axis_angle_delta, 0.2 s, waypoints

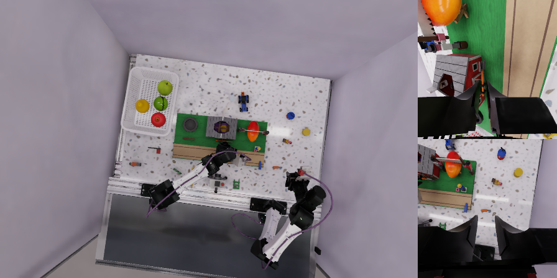R 208 -337 237, 75 12 -65, 15 -99 -1, 34. L 305 -25 70, 45 -42 -79, -87 2 -50, 14. Camera 274 52 1429, 4 1 -100, 13 -99 -1

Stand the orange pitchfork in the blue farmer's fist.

left position: 0.5 -0.3 -0.5; rotation: -0.55 -0.82 0.17 0.5; gripper: 1.3
